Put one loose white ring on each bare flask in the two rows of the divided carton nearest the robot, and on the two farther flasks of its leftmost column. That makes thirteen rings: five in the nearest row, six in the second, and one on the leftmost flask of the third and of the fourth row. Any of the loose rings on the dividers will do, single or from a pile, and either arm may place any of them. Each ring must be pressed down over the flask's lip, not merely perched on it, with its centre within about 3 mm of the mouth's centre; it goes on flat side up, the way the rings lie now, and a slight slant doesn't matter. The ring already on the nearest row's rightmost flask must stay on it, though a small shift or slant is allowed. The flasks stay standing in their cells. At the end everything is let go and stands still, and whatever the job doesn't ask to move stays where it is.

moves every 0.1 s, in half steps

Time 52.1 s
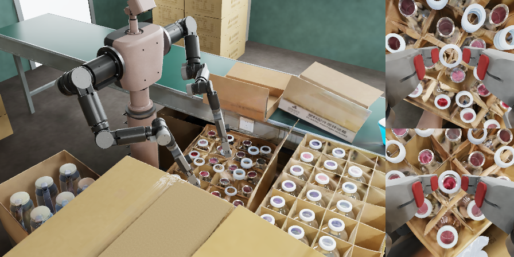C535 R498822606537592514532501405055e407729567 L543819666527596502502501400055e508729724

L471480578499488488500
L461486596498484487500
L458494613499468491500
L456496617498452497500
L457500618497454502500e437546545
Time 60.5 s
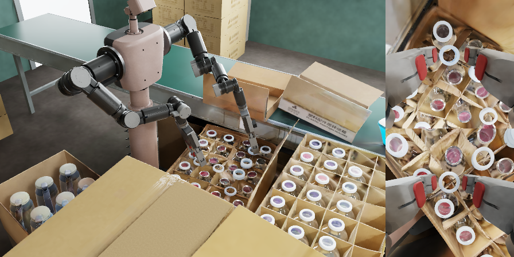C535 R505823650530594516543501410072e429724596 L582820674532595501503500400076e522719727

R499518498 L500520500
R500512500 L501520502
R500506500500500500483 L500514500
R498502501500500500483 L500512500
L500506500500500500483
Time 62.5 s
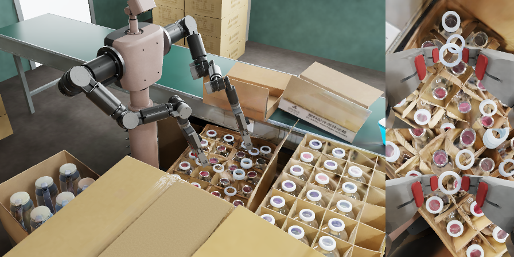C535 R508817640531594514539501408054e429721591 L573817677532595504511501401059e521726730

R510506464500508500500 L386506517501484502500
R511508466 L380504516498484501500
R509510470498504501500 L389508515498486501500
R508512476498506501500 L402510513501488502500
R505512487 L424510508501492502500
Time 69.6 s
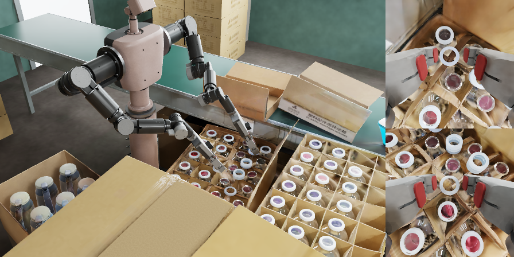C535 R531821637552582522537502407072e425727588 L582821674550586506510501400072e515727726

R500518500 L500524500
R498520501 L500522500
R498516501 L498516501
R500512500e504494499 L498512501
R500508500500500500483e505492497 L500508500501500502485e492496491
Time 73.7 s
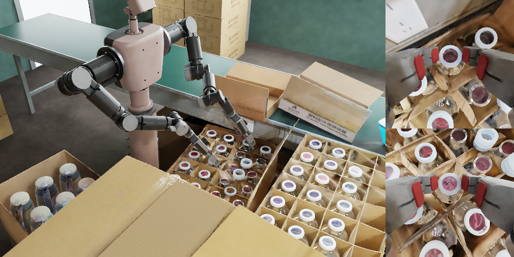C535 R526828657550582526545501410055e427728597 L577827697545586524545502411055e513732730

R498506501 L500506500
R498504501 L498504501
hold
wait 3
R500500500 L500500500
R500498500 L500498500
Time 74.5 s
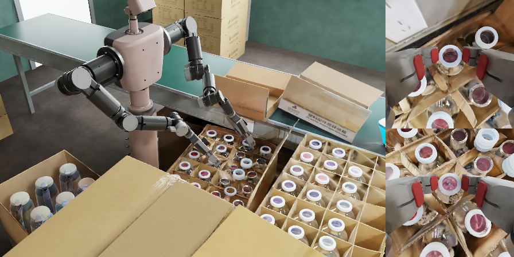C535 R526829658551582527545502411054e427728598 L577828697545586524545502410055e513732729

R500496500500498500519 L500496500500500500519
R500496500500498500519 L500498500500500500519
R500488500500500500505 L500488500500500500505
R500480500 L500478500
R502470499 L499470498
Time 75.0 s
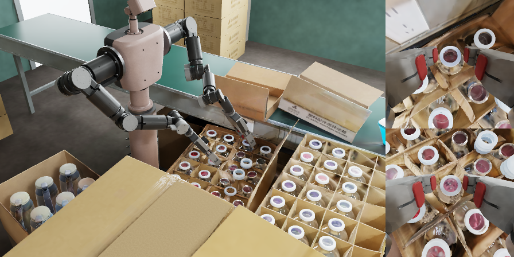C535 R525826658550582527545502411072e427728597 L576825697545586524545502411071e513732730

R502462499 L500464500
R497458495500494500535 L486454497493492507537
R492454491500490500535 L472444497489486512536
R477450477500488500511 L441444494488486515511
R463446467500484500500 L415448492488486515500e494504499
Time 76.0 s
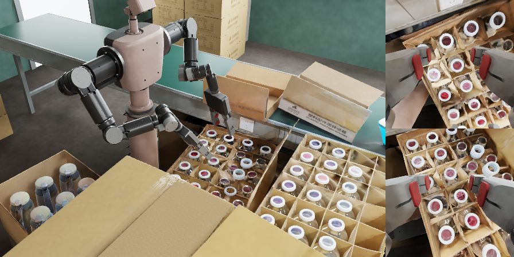C535 R507804643544582536562502422106e414729574 L538803695522596517562500421106e504735728

R456486464500494500500e458518478 L421486493494496506500e475506495
R469490472e468522492 L443492498498496504500e489504498
R480492485 L462494497
R490496492 L480496499
L494500499
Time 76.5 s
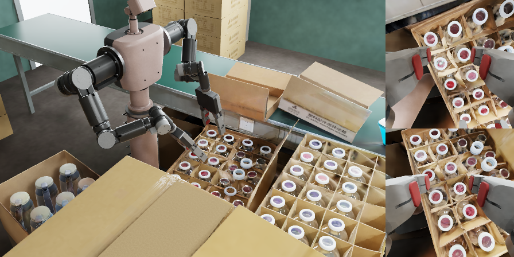C535 R501802638543582537564501423106e408732570 L526801695519597516563500423106e500736726

hold
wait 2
L518480502500500500467
L536462503500500500467
L565464500504504492511
L588472501508508487516
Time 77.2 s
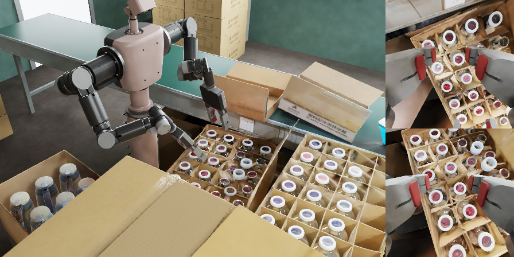C535 R501802638543582537564501423106e408732570 L536795694523596518562500421084e505732725

L600488505510512483514e562474509
L605502506510514483511e559478516
L608518509510514483514
L603532505510514483510
L592552503510514486500
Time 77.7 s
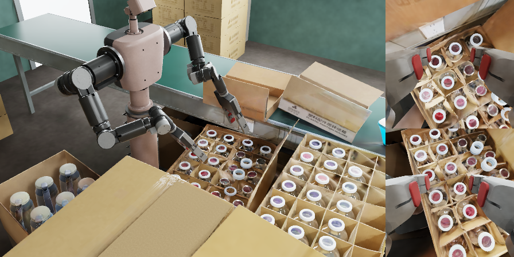C535 R501802638543582537564501423106e408732570 L561799695538590522551499414106e517728728

L582566507508514487500
L559572508508512490500
L536572507507510493500e477524506
L519560504506506494500e469526501
L505550504503504498500
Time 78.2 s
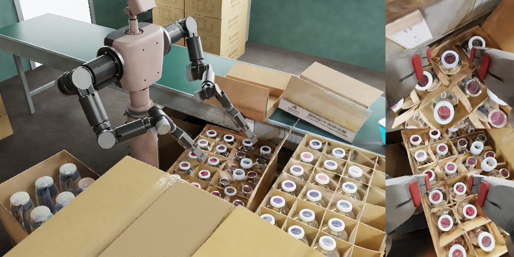C535 R501802638543582537564501423106e408732570 L576816696549584523542501409106e515733732

L501530502
L501518502
L500510500e486508497
Le486508497
hold
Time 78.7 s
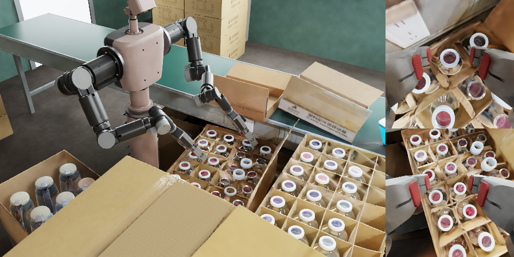C535 R501802638543582537564501423106e408732570 L577821696549584523541501409106e513734732

hold
hold
L497504502500500500469
L494508502502500499469
L496516501
L497520499
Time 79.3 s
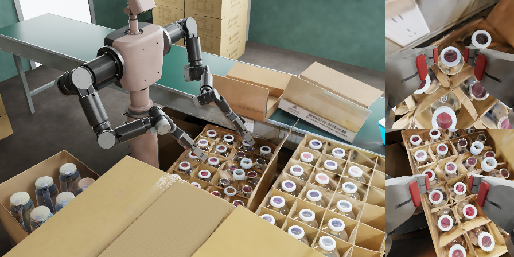C535 R501802638543582537564501423106e408732570 L576823696549584524541502409074e512734731

L500520500
L500522500
L500518500e486508500
L500512500e486508500
L496508501
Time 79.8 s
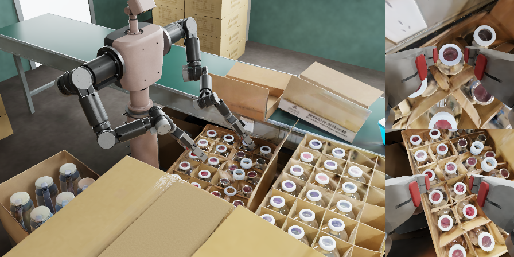C535 R501802638543582537564501423106e408732570 L576828696550583524541501409074e510735730

hold
L500500500500500500494
hold
hold
hold
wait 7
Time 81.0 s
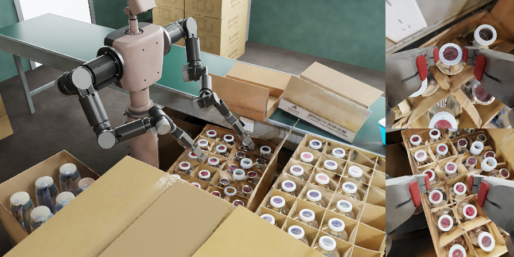C535 R501802638543582537564501423106e408732570 L576828696550583524541501409067e510735730

L500500500500500500489
L500500500500500500489
hold
hold
L500500500500500500505
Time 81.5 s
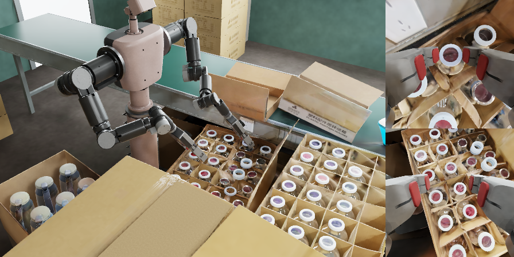C535 R501802638543582537564501423106e408732570 L576828696550583524541501409055e510735730

hold
hold
hold
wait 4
L500498500
L500496500
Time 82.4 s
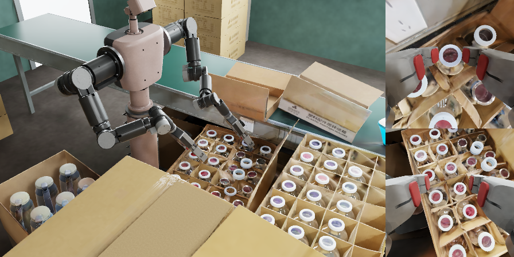C535 R501802638543582537564501423106e408732570 L576828696550583524541501409055e510735730

L500488500
L500480500
L499472498
L500466500
L488470493
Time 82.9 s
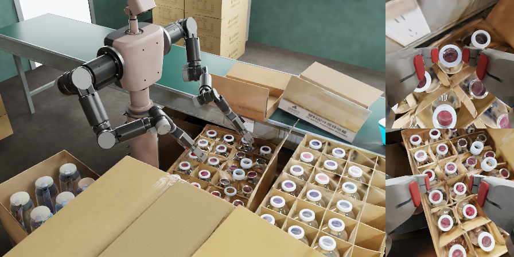C535 R501802638543582537564501423106e408732570 L575821697550583524541502409055e510735731

L475476485
L487496492
L502510499
L501506502
L501500502
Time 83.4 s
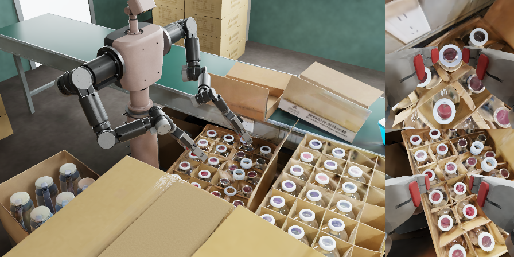C535 R501802638543582537564501423106e408732570 L573821695549584523541502409055e509735730

hold
hold
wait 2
L504506502
L508514504
L507510503
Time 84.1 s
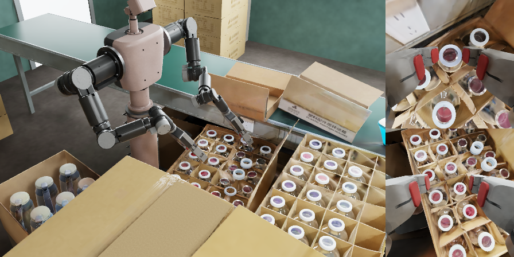C535 R501802638543582537564501423106e408732570 L574822695550584523540501408055e509735730

L507508503
L508512504
L505508504
L504508502
L504514502
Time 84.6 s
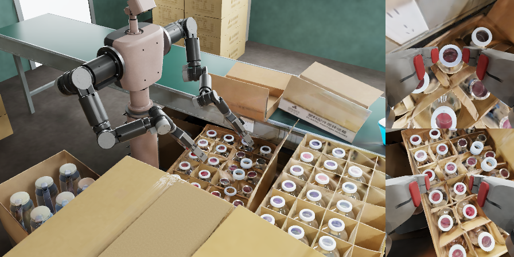C535 R501802638543582537564501423106e408732570 L575825696550584523540502408055e510735731

L501514502
L501512502
L500512500
L500510500
L500508500
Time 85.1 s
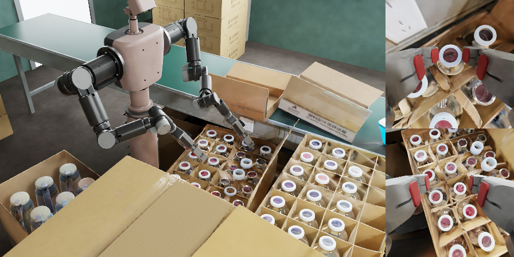C535 R501802638543582537564501423106e408732570 L576828696550583524540502409055e510735730

L500506500
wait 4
L500500500
L500498500
L498496501500500500519
L498498501500500500519
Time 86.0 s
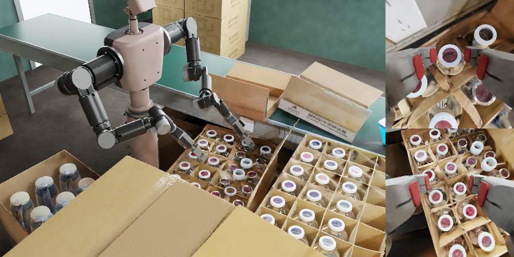C535 R501802638543582537564501423106e408732570 L576828696550583524541502409070e510735730

L502488499499500498505
L500478500
L500470500
L500464500
L497454499500502500537
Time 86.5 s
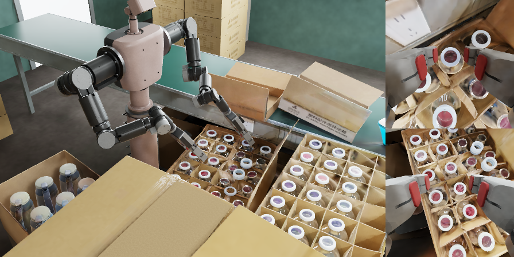C535 R501802638543582537564501423106e408732570 L575821696550583523541501409083e510736731

L493446497498502501536
L476436492498502501511
L459426489500504500500
L453442488
L452458489
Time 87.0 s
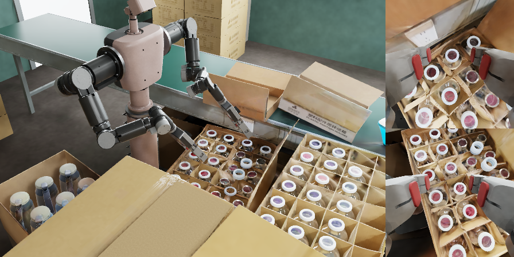C535 R501802638543582537564501423106e408732570 L567805695550583523539502408106e508736730

L462474490500502500500
L473484492
L486492497
L496498498
hold
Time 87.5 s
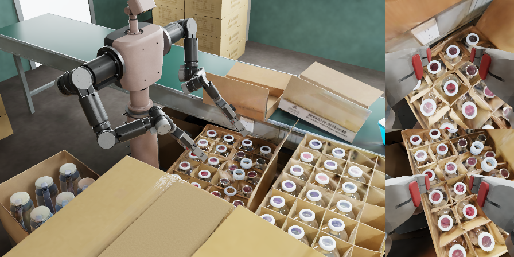C535 R501802638543582537564501423106e408732570 L562802694551583522538502407106e505735728

hold
hold
hold
hold
hold
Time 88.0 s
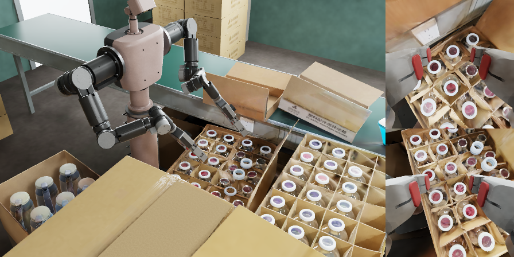C535 R501802638543582537564501423106e408732570 L562802694551583522538502407106e505735728

hold
hold
hold
hold
hold
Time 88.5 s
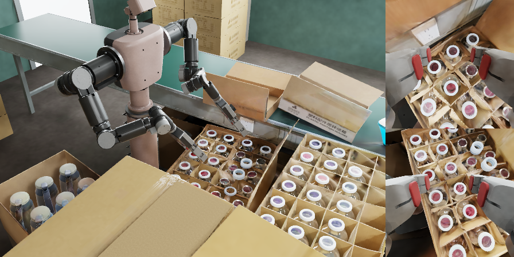C535 R501802638543582537564501423106e408732570 L562802694551583522538502407106e505735728

done
